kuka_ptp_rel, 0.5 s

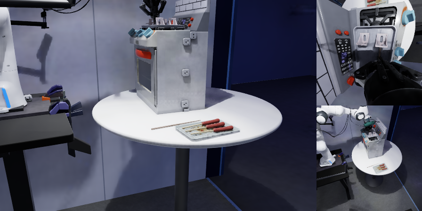R joints 5 9 -2 -103 -2 124 -78, 658 37 405, 19 -2 -98, -97 12 -19, 5. Camera 134 -1094 367, 41 86 -29, 90 -43 0

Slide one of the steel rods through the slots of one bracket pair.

PTP_REL {A1 -0.29, A2 -0.84, A3 -0.16, A4 -1.06, A5 0.10, A6 0.26, A7 -0.50}
GRIP(0.0)
